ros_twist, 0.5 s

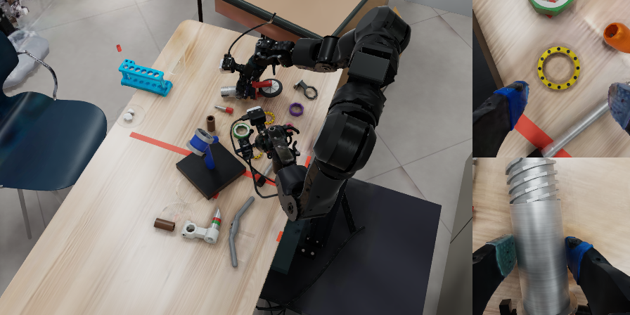R 374 -250 24, 36 10 -93, 25 -97 0, 35. L 234 -55 61, 32 -41 -86, -74 -67 5, 62. Camera -20 739 1240, 21 -52 -83, -93 -38 0

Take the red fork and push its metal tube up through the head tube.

right_twist: {linear: {x: -0.086, y: 0.058, z: 0.094}, angular: {x: 0.04, y: -0.55, z: 0.65}}
right_gripper: {position: 0.000}
left_twist: {linear: {x: -0.018, y: -0.009, z: 0.181}, angular: {x: -0.59, y: -0.01, z: -0.54}}
left_gripper: {position: 0.053}
